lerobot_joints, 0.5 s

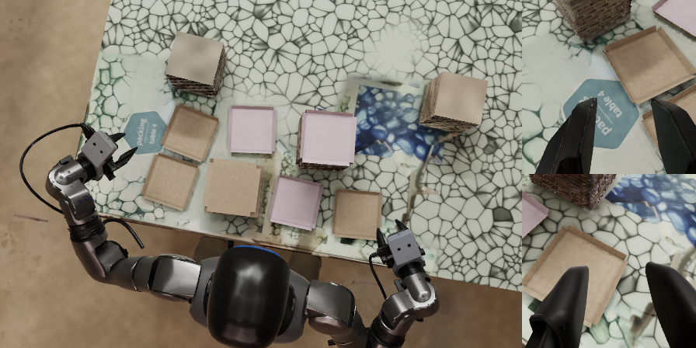R joints 21 -32 -67 -53 12 55 83, 158 -258 136, 72 35 -60, 53 -84 14, 37. L joints 0 56 47 -4 -11 37 -84, 238 313 134, 65 -48 -59, -62 -79 -3, 35. Camera 122 10 1201, 9 1 -100, 17 -99 0
{"right_j1.pos": 21.1, "right_j2.pos": -32.3, "right_j3.pos": -66.6, "right_j4.pos": -53.1, "right_j5.pos": 11.6, "right_j6.pos": 55.5, "right_j7.pos": 83.3, "right_grip.pos": 45, "left_j1.pos": 0.3, "left_j2.pos": 55.9, "left_j3.pos": 47.2, "left_j4.pos": -3.8, "left_j5.pos": -10.7, "left_j6.pos": 37.3, "left_j7.pos": -84.2, "left_grip.pos": 43}

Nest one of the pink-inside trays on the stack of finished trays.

{"right_j1.pos": 30.5, "right_j2.pos": -30.6, "right_j3.pos": -50.4, "right_j4.pos": -48.4, "right_j5.pos": 0.3, "right_j6.pos": 2.6, "right_j7.pos": 75.9, "right_grip.pos": 17, "left_j1.pos": -13.4, "left_j2.pos": 60.4, "left_j3.pos": 17.8, "left_j4.pos": 1.5, "left_j5.pos": -8.7, "left_j6.pos": 4.0, "left_j7.pos": -80.0, "left_grip.pos": 17}
